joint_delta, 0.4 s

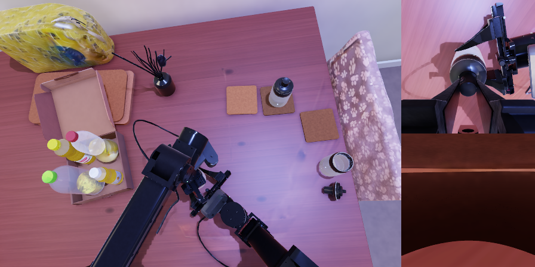R joints 48 131 58 66 0 0, 368 116 50, 65 75 -12, -76 66 0, 62. L joints -29 123 118 -84 1 29, 365 111 137, 1 -1 -100, -84 -55 0, 22. Camera 298 -5 851, 25 12 -96, 1 -99 -12

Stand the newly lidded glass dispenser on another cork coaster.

R500500500500500501459 L496507494504495791479
